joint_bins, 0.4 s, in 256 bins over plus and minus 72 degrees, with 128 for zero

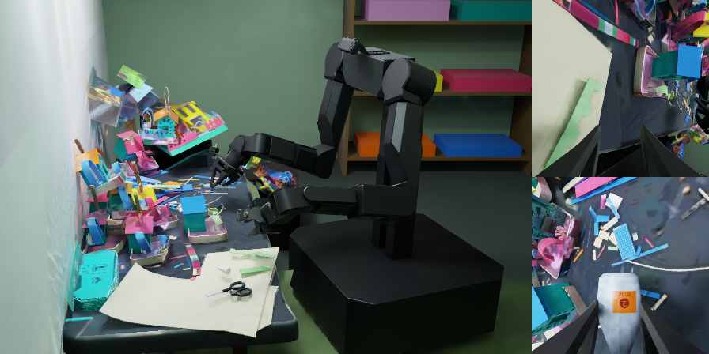R joints -19 -8 7 -92 -17 -61 58, 495 -171 79, 60 -3 -80, -69 -53 -50, 37. L joints 23 -26 -10 80 73 12 -70, 508 230 98, 39 -65 -65, 3 -70 72, 39. Camera 990 1686 810, -32 -88 -34, -94 34 0

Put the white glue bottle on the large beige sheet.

140 127 114 120 72 167 117 0 119 147 133 128 153 120 122 103
